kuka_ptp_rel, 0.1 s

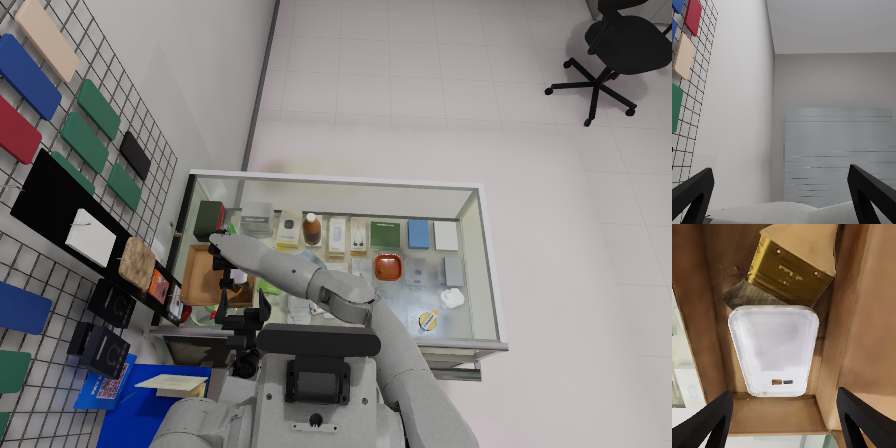R joints -55 14 82 53 43 27 80, 497 333 76, 3 1 -100, -8 100 1, 69. L joints -44 7 -4 -135 -6 -42 -13, 319 216 383, 73 4 69, 5 -100 0, 89. Camera 57 -16 1336, 44 0 -90, 5 -100 2

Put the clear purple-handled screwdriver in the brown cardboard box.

R: PTP_REL {A1 -0.06, A2 0.10, A3 0.07, A4 -0.20, A5 -0.01, A6 0.01, A7 -0.07}
R: GRIP(68.3)
